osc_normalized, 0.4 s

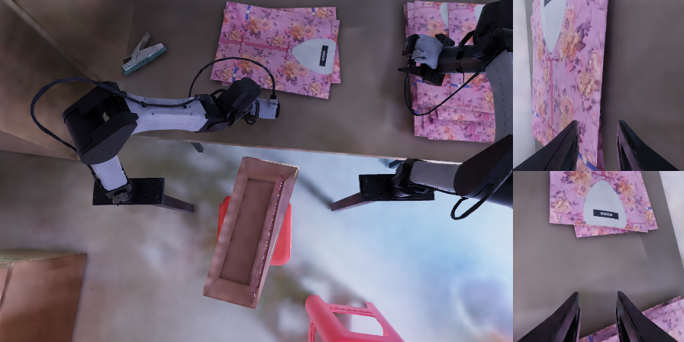R 292 -374 187, 43 51 -75, 90 -23 37, 32. L 284 6 59, 64 -42 -65, -68 8 -73, 36. Camera -119 -8 849, 20 2 -98, -1 -100 -3

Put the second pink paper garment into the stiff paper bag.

[0.014, -0.035, 0.004, 0.008, -0.009, -0.022, 0.32, 0.006, -0.029, -0.020, 0.019, -0.013, -0.034, 0.29]
